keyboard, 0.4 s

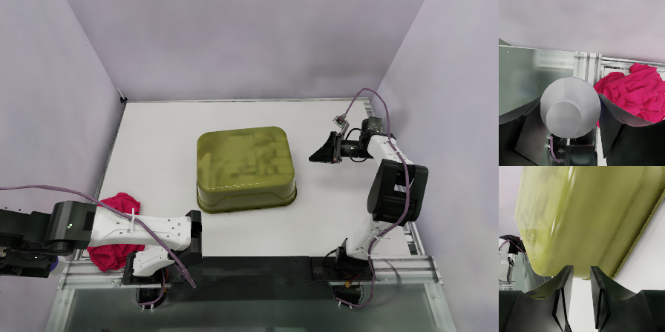R 215 800 509, -90 33 30, 43 80 41, 19. L -494 631 133, -80 60 -9, -10 2 99, 50. Camera 949, -1 86 51, 100 1 0

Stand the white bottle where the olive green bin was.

R> a2 r8 s1 i2 q1 x1 L> d36 r5 w110 e37 x42
